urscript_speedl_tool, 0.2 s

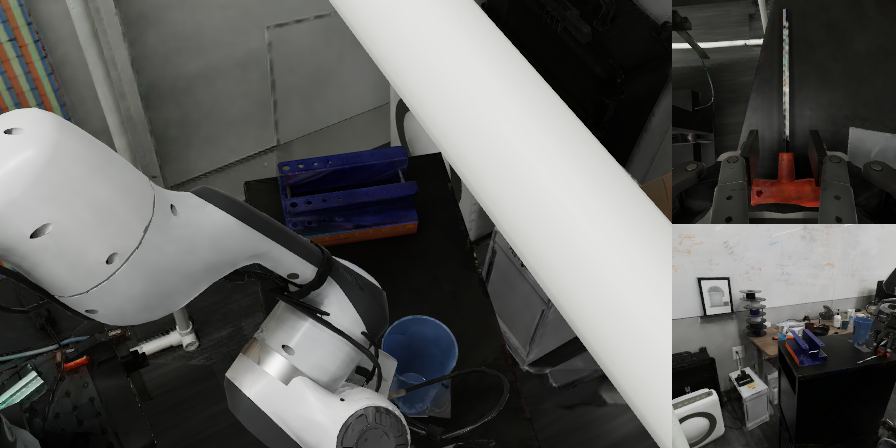R -33 1008 416, -19 86 46, 93 1 37, 40. Camera 1035, 0 82 57, 100 0 0

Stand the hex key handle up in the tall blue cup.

speedl(in_tool([-0.004, -0.001, 0.007, 0.00, 0.00, 0.00]), a=5)
rq_move(142)
